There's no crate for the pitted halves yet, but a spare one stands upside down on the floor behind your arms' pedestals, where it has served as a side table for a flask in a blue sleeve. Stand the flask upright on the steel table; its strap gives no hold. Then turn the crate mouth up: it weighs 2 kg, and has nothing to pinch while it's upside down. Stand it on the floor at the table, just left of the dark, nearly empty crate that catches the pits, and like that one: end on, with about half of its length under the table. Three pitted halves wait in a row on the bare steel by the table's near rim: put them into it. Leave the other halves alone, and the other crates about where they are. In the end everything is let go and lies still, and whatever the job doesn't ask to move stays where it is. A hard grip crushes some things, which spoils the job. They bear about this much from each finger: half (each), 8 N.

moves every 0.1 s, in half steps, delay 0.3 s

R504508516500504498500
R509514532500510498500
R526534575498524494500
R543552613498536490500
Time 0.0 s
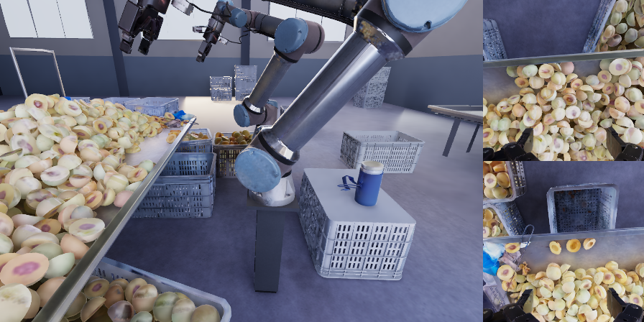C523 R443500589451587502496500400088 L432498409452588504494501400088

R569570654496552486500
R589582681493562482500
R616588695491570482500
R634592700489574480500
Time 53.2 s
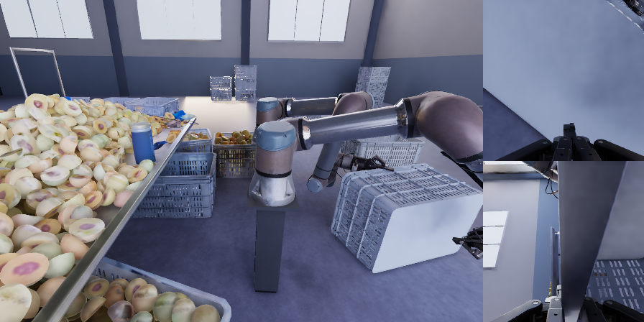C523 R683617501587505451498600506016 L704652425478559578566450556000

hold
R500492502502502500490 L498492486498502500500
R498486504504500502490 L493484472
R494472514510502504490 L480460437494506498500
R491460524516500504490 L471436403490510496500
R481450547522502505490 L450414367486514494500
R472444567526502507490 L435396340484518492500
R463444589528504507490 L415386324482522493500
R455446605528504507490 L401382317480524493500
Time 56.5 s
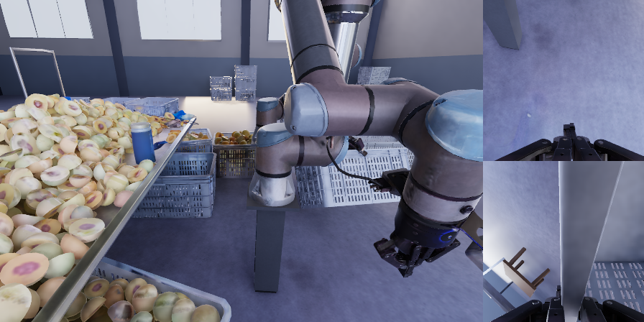C523 R659606523575560473487555583016 L574589329517596521598482501000

R527588335548500507490 L262454513483560527500
R527596341550500507490 L272454519485558524500
R524604353550500507490 L303456524487552522500
R522606365550500507490 L329460525491546520500
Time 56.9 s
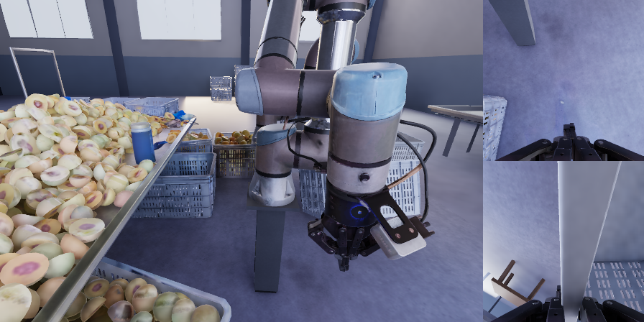C523 R662615499573567486486535592015 L540583327511599507596492474000

R518600381546500505490 L371468524492534516500
R517594397542500505490 L403476519494526512500
R514582418534500503490 L438484514496516508500
R512572434530500503490 L464490509498510504500
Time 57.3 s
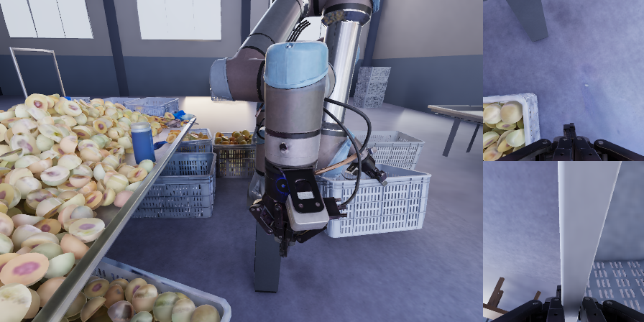C523 R665626484571570498485518597016 L519578329503600501590498457000

R511554452522500503490 L482494505
R507542466516500502490 L492498502
R505526480510500502490 L496500502
R504518488506500500490
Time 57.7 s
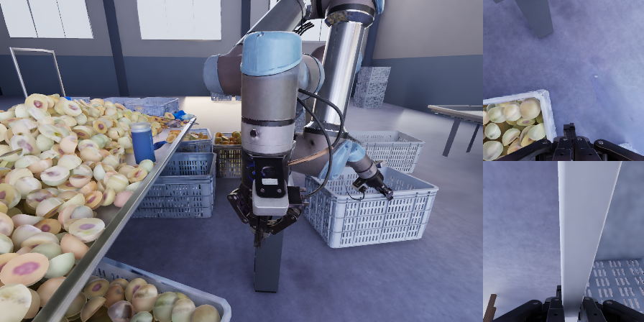C523 R667637473570571509485503599016 L510576331499600499586500449000

R502510494
R502506498
R502504500
hold
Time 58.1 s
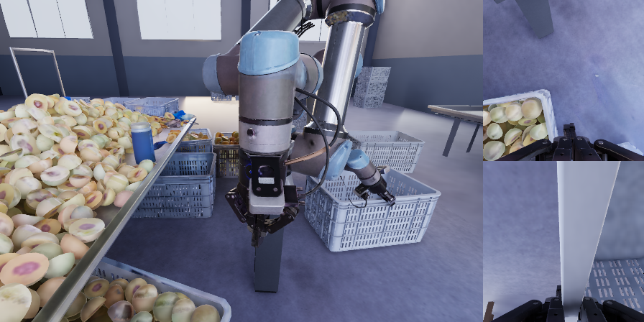C523 R667640470569571512485498599016 L509576331499600499586501449000

hold
hold
hold
hold
R500500502500500500540
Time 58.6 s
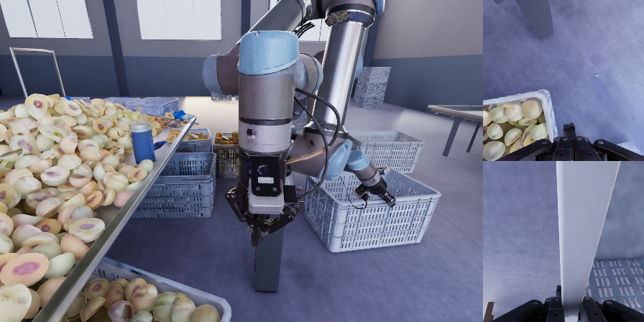C523 R667641469569571512485497599016 L509576331499600499586501448000

R500502500500500500540
R500500500500500500540
R500500500500500500540
R504488500500500502540
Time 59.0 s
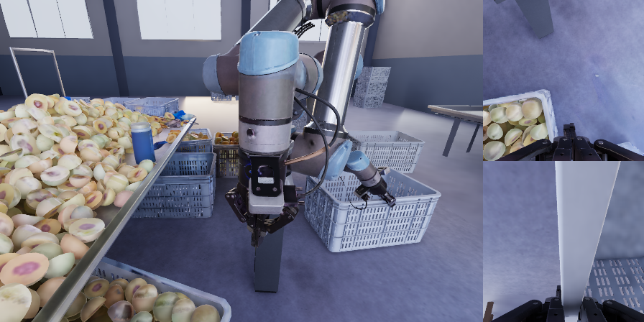C523 R667641469569571513485497599016 L509576331499600499586501448000

R508474502500500502540
R526434505500500502533
R542396507500500502532
R573370526498500510519
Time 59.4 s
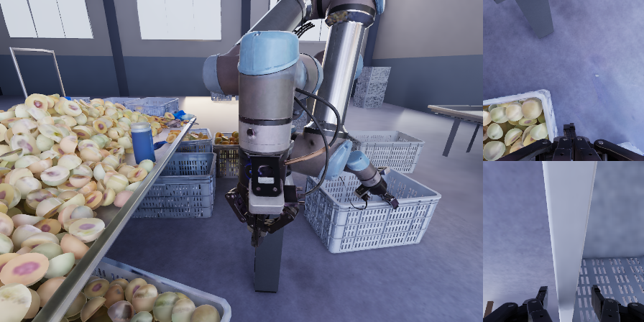C523 R668641469570571513485497599056 L509576331499600499586501449000

R599352543496500516500
R632374574493500532500
R655398597491498544500
R672432619488498556500
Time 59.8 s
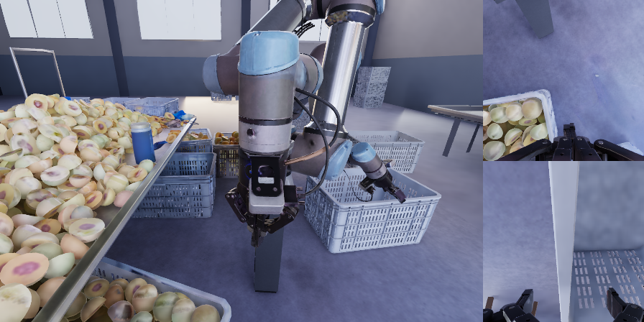C523 R672631471568572513485496599088 L509576331499600499586501449000

R680456635486498564500
R684472643486498568500
R686480649484500571500
R684492649484500571500
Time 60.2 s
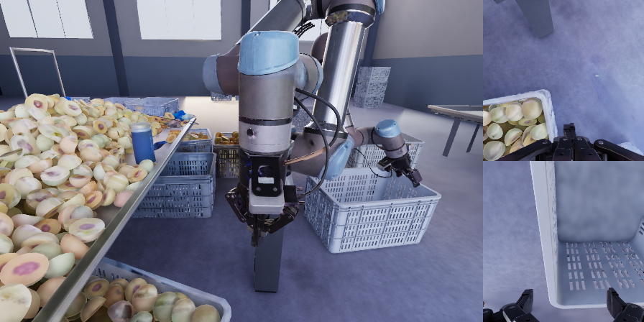C523 R693618483552585511485496599088 L509576331499600499586501449000

R678506649484500571500
R658540631486498562500
R638572618488498554500
R601606587491498540500
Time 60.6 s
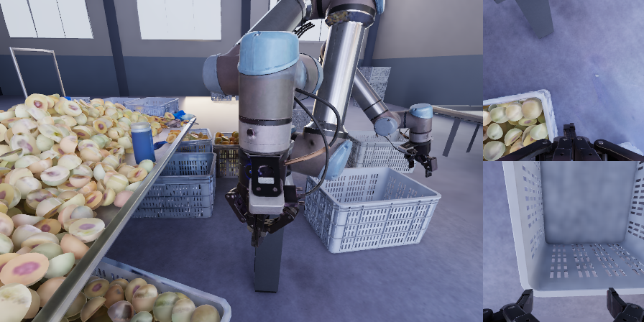C523 R713617498529595507485497599088 L509576331499600499586501449000

R570632562493498528500
R541638539497500518500
R523638521496500510500
R510614512
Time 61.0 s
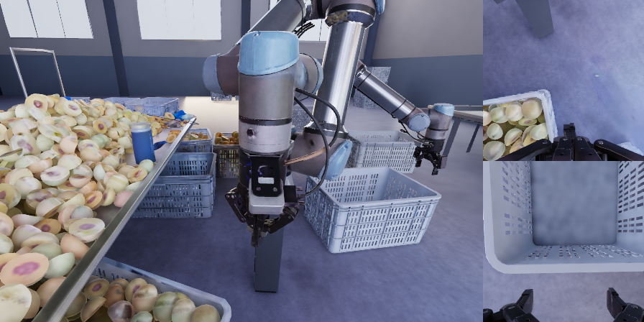C523 R731626513504600502485499599088 L509576331499600499586501449000

R504590506
R502558502
R500534500
R500518500
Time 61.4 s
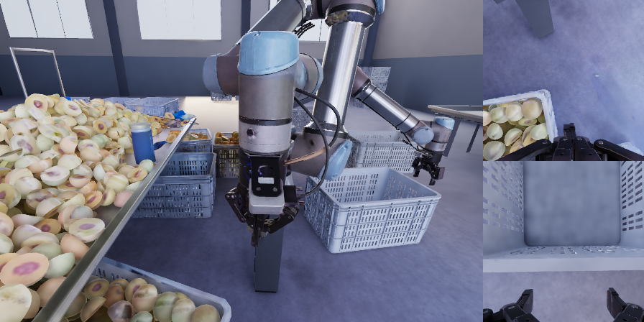C523 R734640516500600501485499599088 L509576331499600499586501449000

R500508500
R500504500
hold
hold
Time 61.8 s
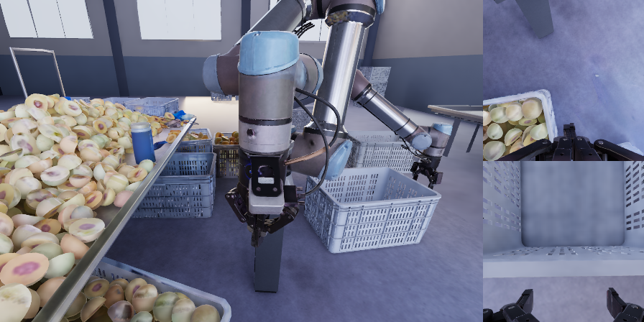C523 R734645516500600501485499599088 L509576331499600499586501449000

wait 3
R498500498
R496500498
R490500498
R486500496
R476498495502498500500
R472494493
R466492491
R460494491500496500500
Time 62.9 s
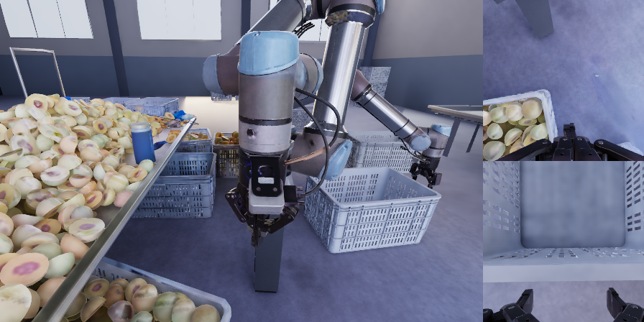C523 R733646516500600500485499599088 L509576331499600499586501449000

R450494489
R440494486
R413494481
R389494473500502500500
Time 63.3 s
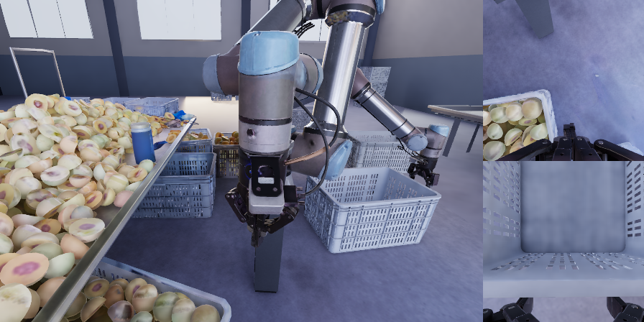C523 R729646515500600501484499599088 L509576331499600499586501449000

R363494470
R345492467
R333494465
R325494463
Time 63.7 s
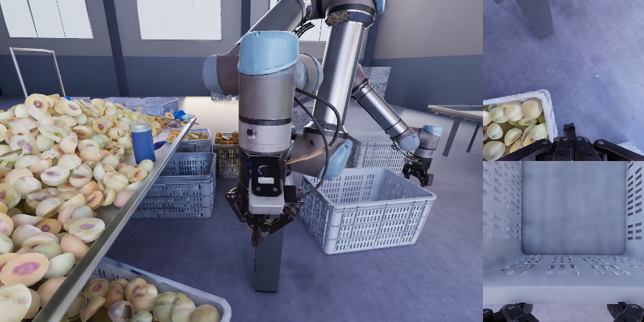C523 R718646513500600501483499599088 L509576331499600499586501449000

R321494463500502500500
R319494463
R319494463
R317494465500504500500
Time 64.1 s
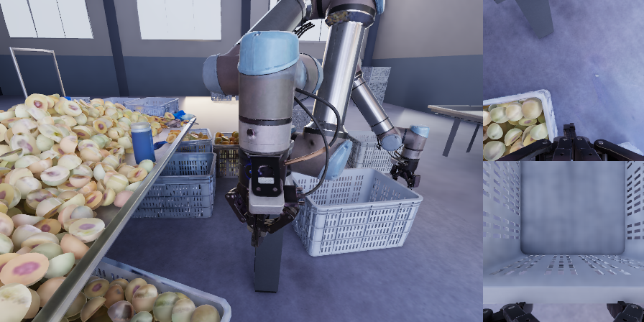C523 R698646508500600501484499599088 L509576331499600499586501449000

R317494467
R319494469
R317494473500500500500
R319494475
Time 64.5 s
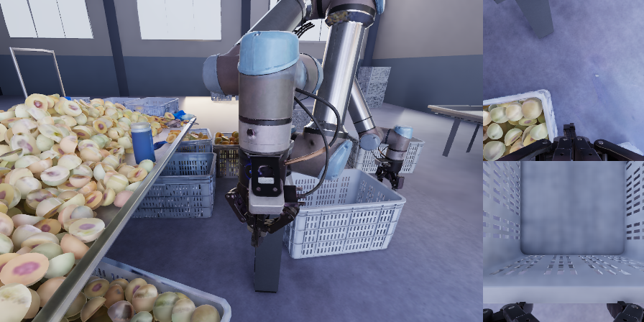C523 R679646504500600501485499599088 L509576331499600499586501449000

R319494479500496498500
R319494479
R317494481500494500500
R317494481
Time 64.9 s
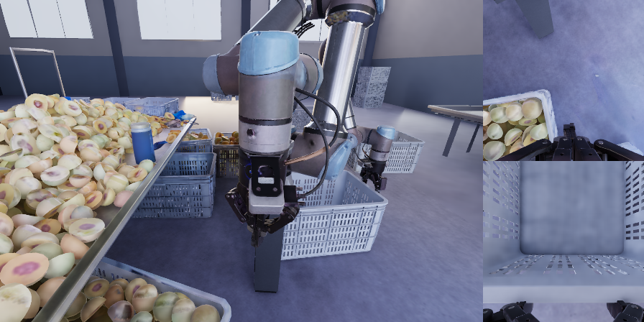C523 R657645501500600501485499599088 L509576331499600499586501449000

R321494481
R325496479500496500500
R337496481
R347496481500496500500
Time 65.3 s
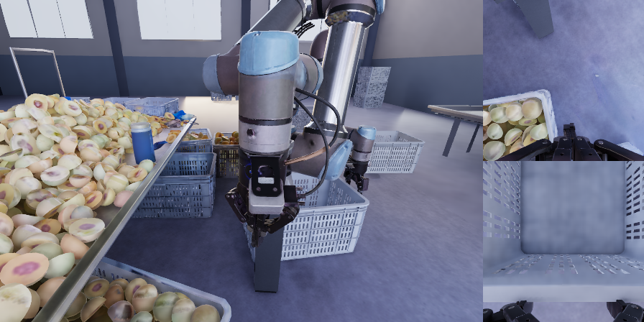C523 R635645498500600501483499599088 L509576331499600499586501449000

R365496484
R381496484498496500500
R402496485
R418496486
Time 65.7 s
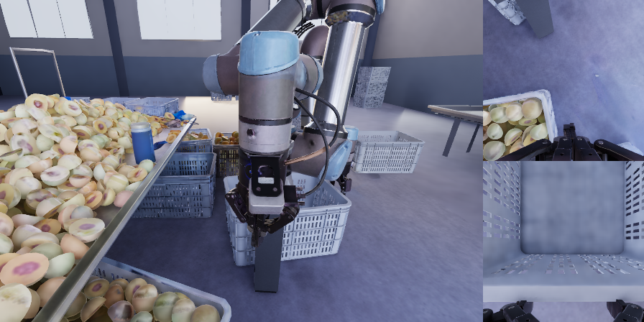C523 R613645495500600501482499598088 L509576331499600499586501449000

R438496490
R454496491
R472496495
R482498497
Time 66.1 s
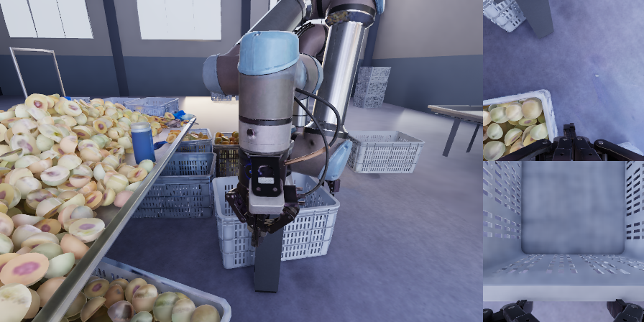C523 R603645494500600501481499598088 L509576331499600499586501449000

R490498498
R494498498
hold
hold
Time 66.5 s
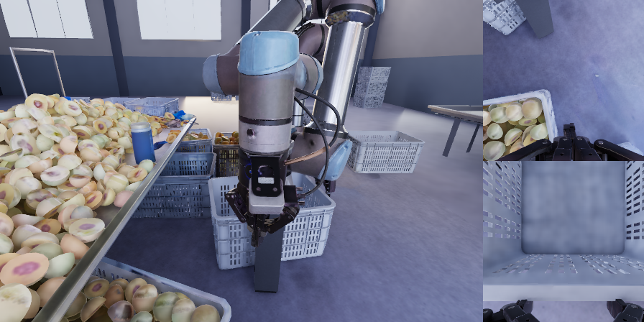C523 R599645493500600501480499598088 L509576331499600499586501449000

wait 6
R496500498
R488500496
R470500491
R452500485
R423500476
R401500471500504500500
R373500464
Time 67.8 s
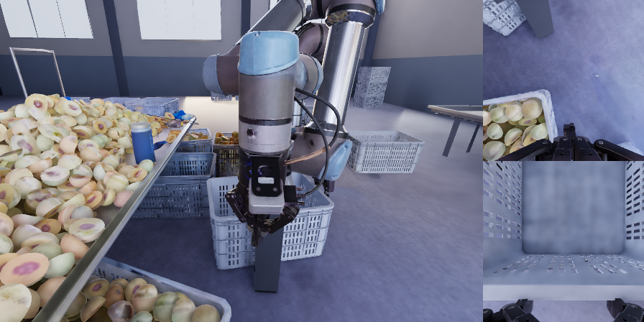C523 R597644493500600500480500598088 L509576331499600499586501449000

R355500458500506500500
R339498459
R331498459
R325498463
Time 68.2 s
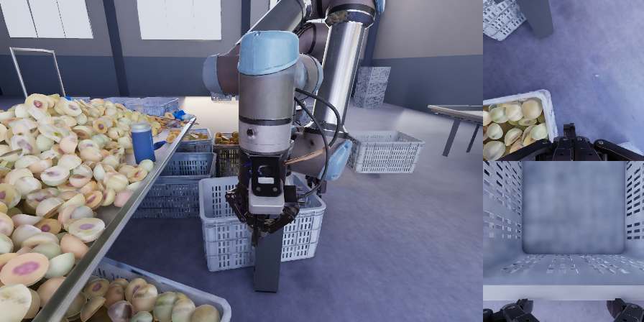C523 R586644489500600501481499598088 L509576331499600499586501449000

R323498465
R323500467
R321500469
R321500471
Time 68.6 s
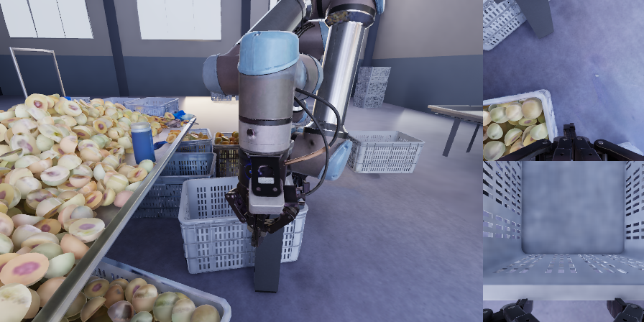C523 R566644484500600501483499599088 L509576331499600499586501449000

R321500471
R321498469
R321498469
R323498459500506500500
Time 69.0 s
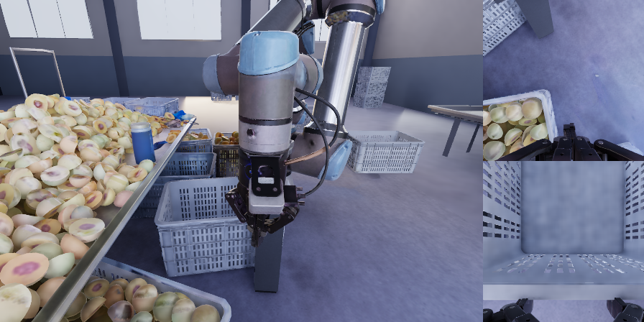C523 R545644480500600501483499599088 L509576331499600499586501449000

R326498451500510500500
R338498445500512500500
R348498444500514500500
R366498448500514500500
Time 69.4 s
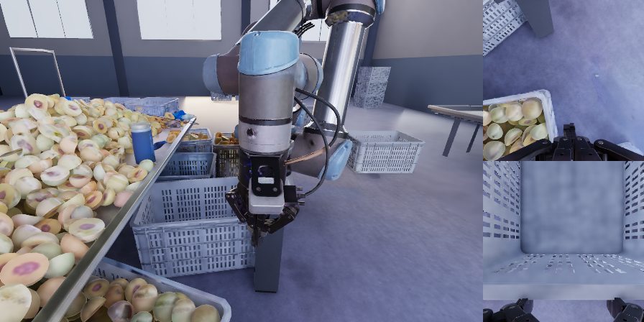C523 R524644476500600501484499599088 L509576331499600499586501449000

R381500456500514500500
R401502465500512500500
R417502470500510500500
R437502478500506500500
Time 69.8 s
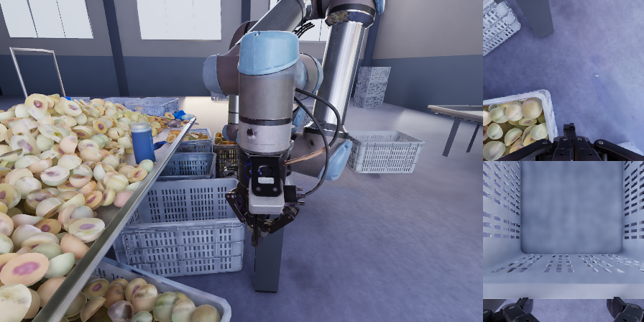C523 R505643470500600501489499599088 L509576331499600499586501449000

R453502483
R472502491
R484502494
R492502496
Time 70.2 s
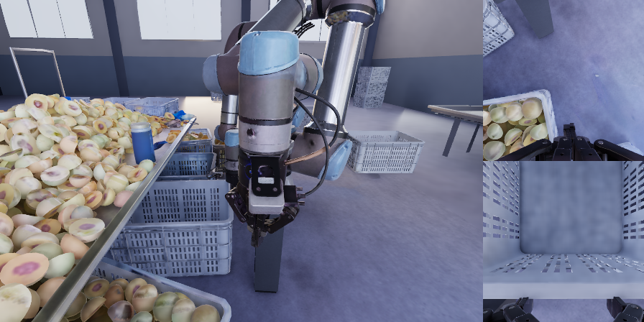C523 R494643466500600501494499600088 L509576331499600499586501449000

R496502498
R496504498
R498504500
hold
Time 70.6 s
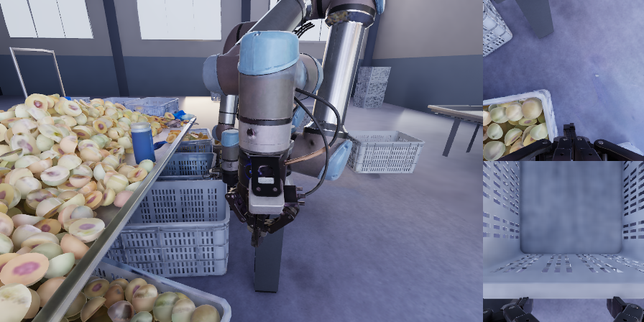C523 R492643465500600501494499600088 L509576331499600499586501449000

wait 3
R506486500
R510472500
R510428504500510502500
R508388508500520504500
R492344516502538508500
R479310523504554510500
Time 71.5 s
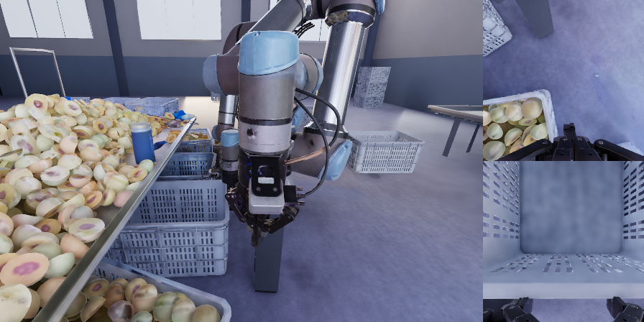C523 R492643465500600501494499600088 L509576331499600499586501449000

R467286527504568514500
R459272531506576514500
R451266537506582516500
R445264544506584516500
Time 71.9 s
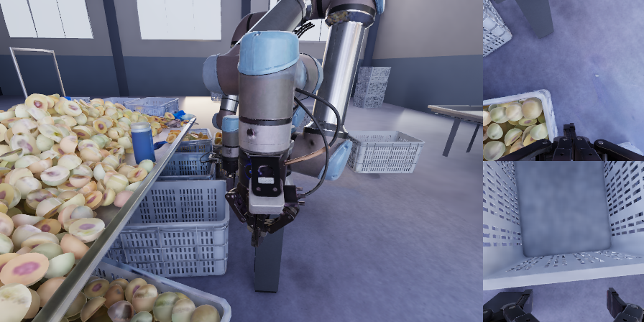C523 R491623467497600502511498599088 L509576331499600499586501449000

R436276560508588516500
R426290574508590516500
R411318597510592516500
R397342615512594516500
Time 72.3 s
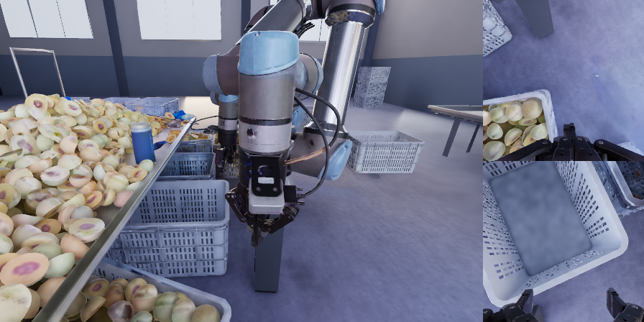C523 R485599470493600506540497592088 L509576331499600499586501449000

R382380638514594514500
R373410654516594512500
R365448666518590509500
R359474676518586507500
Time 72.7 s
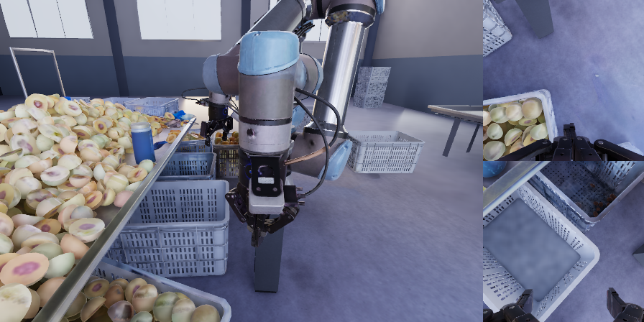C523 R473575482490598515575497566088 L509576331499600499586501449000

R357496680518582505500
R357510684518580503500
R357520686518580503500
R357522686518578501500
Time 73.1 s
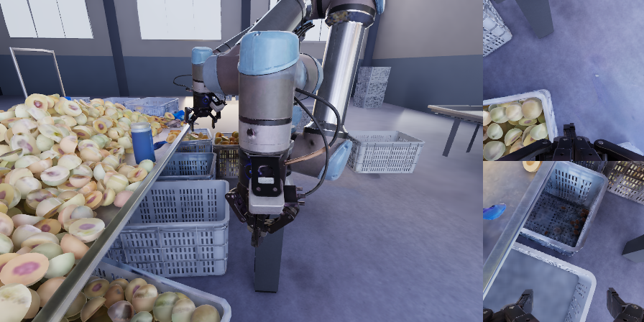C523 R456569502494597525594497534088 L509576331499600499586501449000

R357526684516578502500
R355528682516578502500
R353536664516574502500
R348544651516572502500
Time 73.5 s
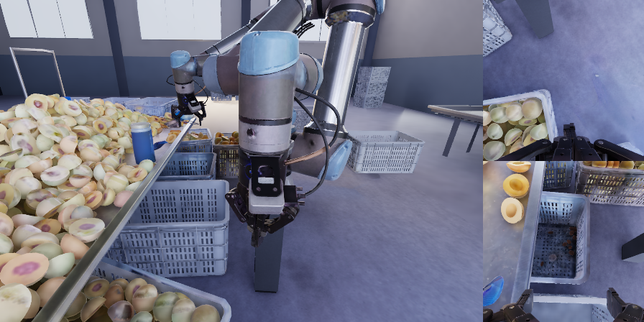C523 R440570522501595532600497505088 L509576331499600499586501449000

R345556619516566500500
R343568593516562500500
R356570562514552498500
R369570538512542498500
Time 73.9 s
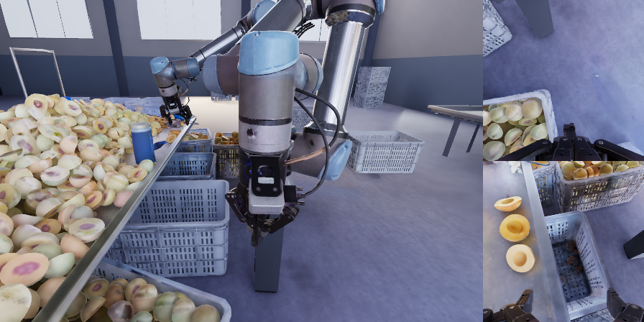C523 R420575544513592537596499471088 L509576331499600499586501449000

R401558521508530498500
R424546510506522498500
R454532503504514498500
R474518501502508498500
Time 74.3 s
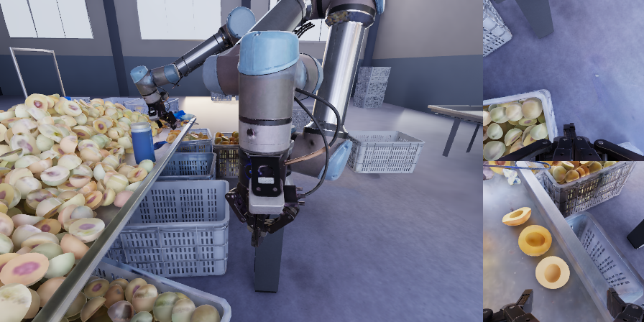C523 R404582550520590538588500453088 L509576331499600499586501449000

R486510500
R494504500
hold
hold
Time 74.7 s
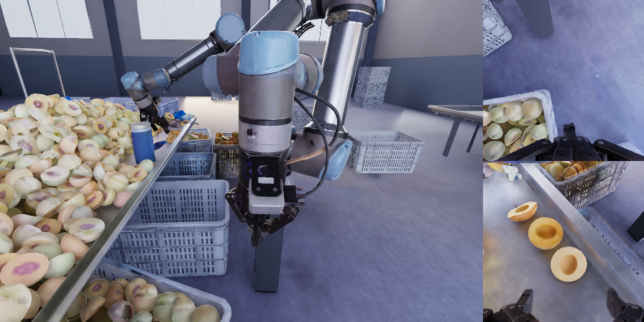C523 R397587551524589538585501447088 L509576331499600499586501449000

hold
hold
hold
R504510504504504498472
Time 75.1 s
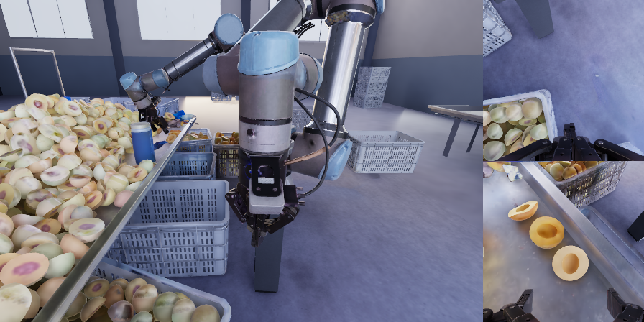C523 R397587551524589538584500446088 L509576331499600499586501449000

R506522508506510496472
R511546518512518492472
R515566528518528487490
R517576534520530485490
R521580535520528485500
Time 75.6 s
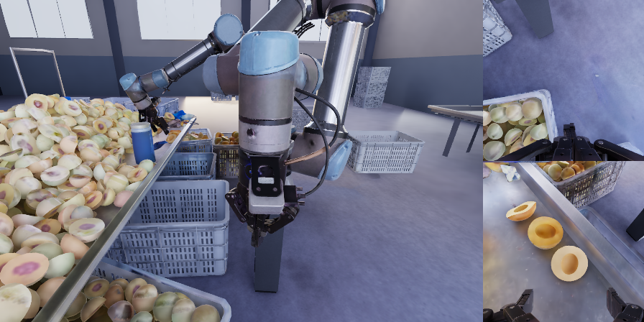C523 R397589552526588539583500444071 L509576331499600499586501449000

R523568535514520490500
R525554533510512494500
R525536533506506496500
R527522531
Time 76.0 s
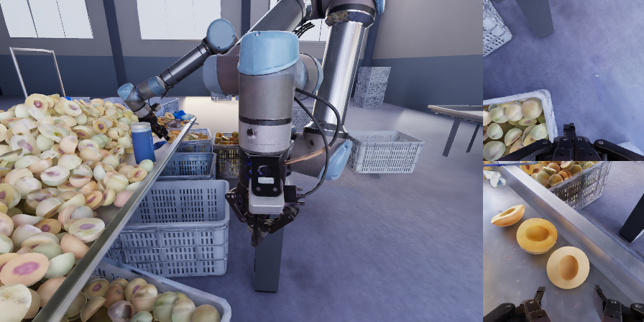C523 R399598556536583542576500435060 L509576331499600499586501449000

R527512531
R527506529
R525500527
R523498525
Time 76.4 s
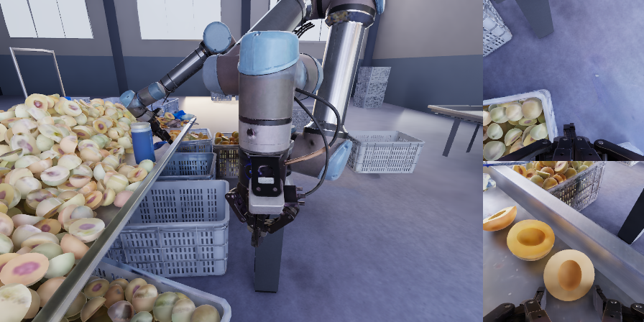C523 R402602559539582543574500433060 L509576331499600499586501449000

R517496520
R510496514
R506484508
R502472504
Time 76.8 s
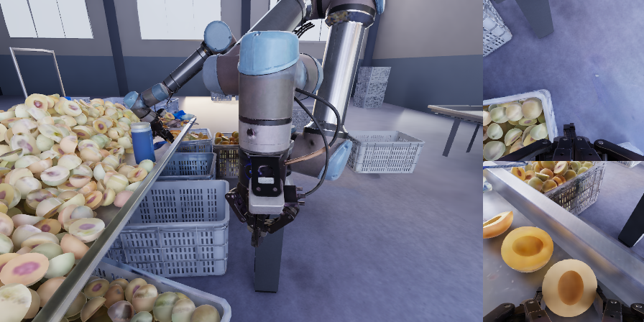C523 R405603562539581543574500433060 L509576331499600499586501449000

R498442504506500496500
R496414502510500492500
R492398502514500490500
R490392500516500488500
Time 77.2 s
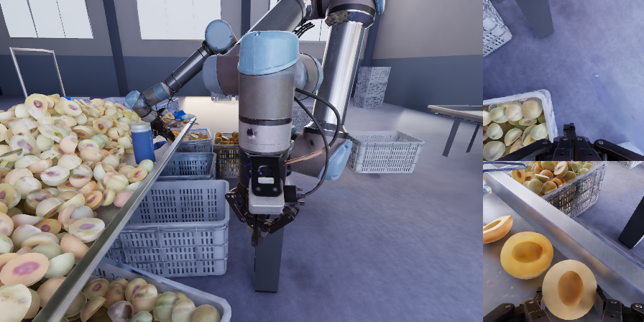C523 R406601563539581543574500433060 L509576331499600499586501449000

R492408500514500490500
R492426500512500492500
R496448500508500496500
R496468500
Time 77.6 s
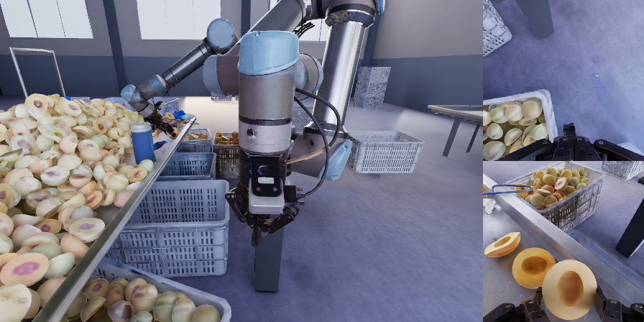C523 R405590563543577547574500432060 L509576331499600499586501449000

R498480500
R498488500
R498492500
R498494500
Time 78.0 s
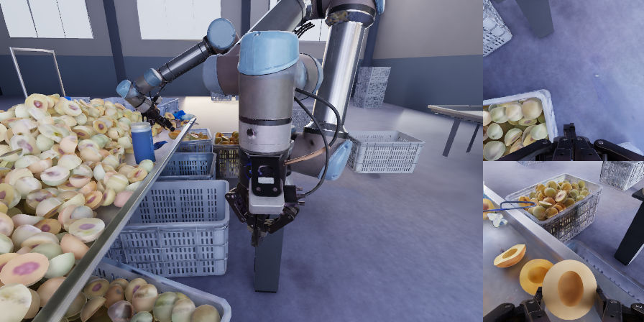C523 R405584563545574549573500432060 L509576331499600499586501449000

R498496500
hold
hold
hold
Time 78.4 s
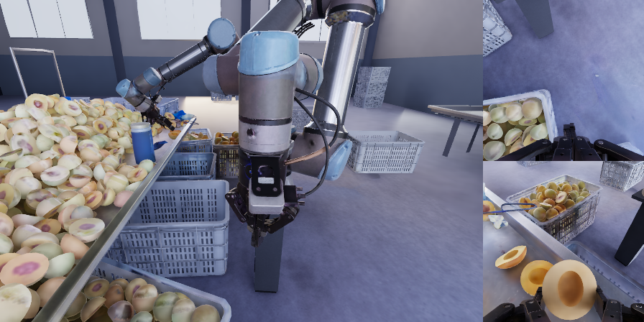C523 R405584563545574550574500432060 L509576331499600499586501449000

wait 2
R502488500
R502478498
R523460481500490498500
R545448463500482498500
R584448429498468498500
